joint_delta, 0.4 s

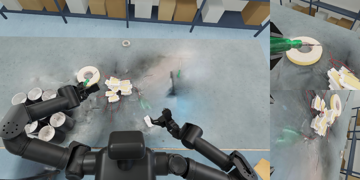R joints 82 -71 -59 -157 -74 21 -19, 316 -191 140, 70 46 -54, 54 -84 0, 107. L joints 23 125 24 -131 86 50 28, 486 325 207, 75 17 -64, -54 -40 -74, 31. Camera 16 -32 1132, 43 -1 -90, 1 -100 1

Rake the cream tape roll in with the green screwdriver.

R500500500500500500500499 L623285467390509286777469
